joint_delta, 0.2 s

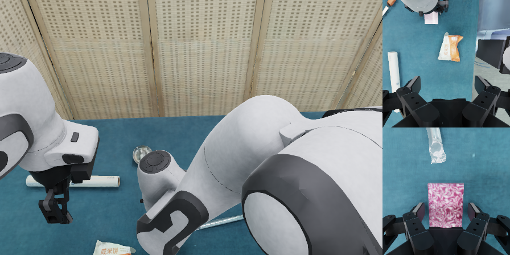R joints 24 28 14 -131 -18 156 95, 400 91 18, 1 -1 -100, -100 -6 -1, 68. L joints 142 50 -145 -154 28 107 18, 326 260 305, 0 1 -100, -100 -7 0, 85. Camera 17 1 835, 70 3 -71, 3 -100 -1

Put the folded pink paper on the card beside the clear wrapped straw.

R501502498500498503501501 L500500500500500500500501
